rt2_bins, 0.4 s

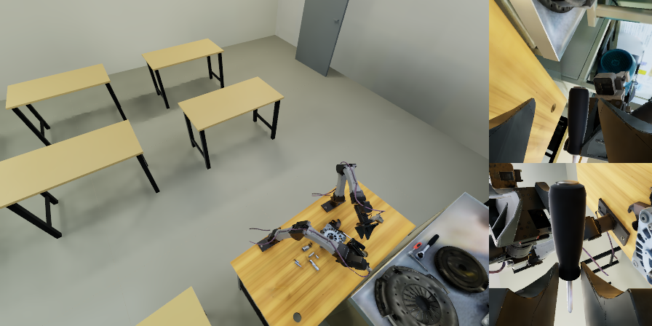R 330 46 265, -16 92 -37, -9 -38 -92, 22. L 348 137 257, 88 -20 -42, 39 -18 90, 64. Camera 456 -805 1641, -56 33 -76, 50 86 0

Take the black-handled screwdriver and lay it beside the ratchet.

0 128 128 128 128 128 128 255 122 115 128 126 131 118 67
